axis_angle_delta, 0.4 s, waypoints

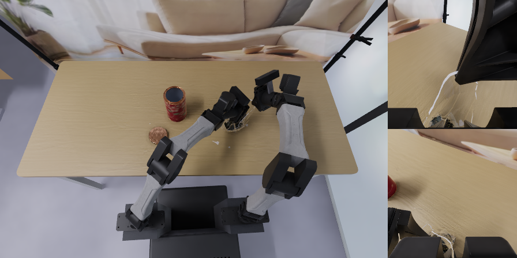R 448 -292 175, 67 36 -65, 46 -89 -1, 3. L 434 -252 108, 40 -82 -40, -87 -47 11, 31. Camera -6 5 905, 42 -3 -91, -5 -100 1

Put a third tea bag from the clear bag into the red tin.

right position: 0.0 0.0 -0.1; rotation: 0.29 0.96 -0.01 0.2; gripper: 0.1
left position: 0.2 0.0 -0.5; rotation: -0.28 -0.57 -0.77 2.5
